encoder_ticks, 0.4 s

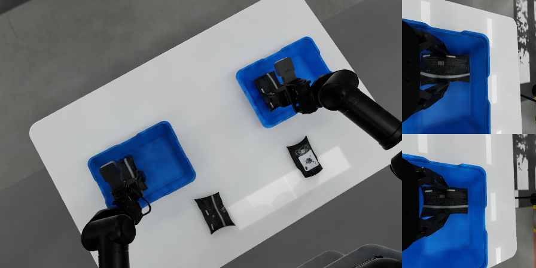R joints -32 -37 34 -76 -81 57 -38, 526 -281 46, 41 0 -91, -3 -100 -1, 70. L joints -30 49 -42 -81 80 50 30, 500 329 40, 40 -1 -91, -3 -100 -1, 75. Camera 365 109 1167, 13 -7 -99, -48 -87 0
1680,1625,2436,1182,1126,2701,1612,70,1703,2606,1566,1124,2954,2618,2384,75

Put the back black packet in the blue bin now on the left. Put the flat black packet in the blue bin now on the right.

1677,1639,2457,1214,1160,2676,1647,30,1703,2593,1555,1147,2932,2598,2364,35
